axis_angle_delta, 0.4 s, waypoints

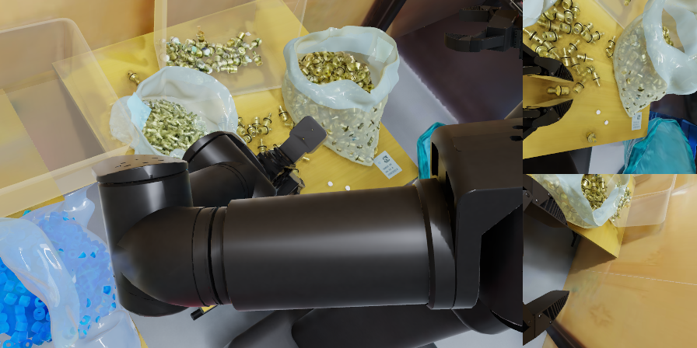R 376 -450 192, 77 29 -56, 36 -93 1, 94. L 276 26 52, 10 -66 -74, -99 -15 0, 29. Camera 51 522 884, 26 -46 -85, -56 -79 25

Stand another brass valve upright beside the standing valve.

left position: -0.2 0.1 -3.0; rotation: -0.21 0.87 0.45 0.1; gripper: 3.0
